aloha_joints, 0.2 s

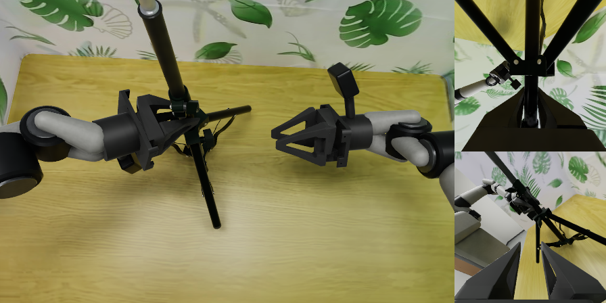R joints -28 68 -38 -89 70 18 -91, 398 -201 216, -11 99 0, 74 8 -67, 35. L joints -85 37 -107 -101 -102 20 1, 424 -56 243, 45 -81 -38, 87 48 0, 22. Camera 227 -123 696, 30 1 -95, 2 -100 -1
[-1.487, 0.646, -1.867, -1.771, -1.775, 0.346, 0.019, 0.25, -0.491, 1.190, -0.666, -1.557, 1.219, 0.307, -1.584, 0.39]

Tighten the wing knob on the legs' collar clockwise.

[-1.498, 0.658, -1.869, -1.800, -1.749, 0.340, -0.030, 0.00, -0.476, 1.217, -0.649, -1.551, 1.212, 0.262, -1.624, 0.40]
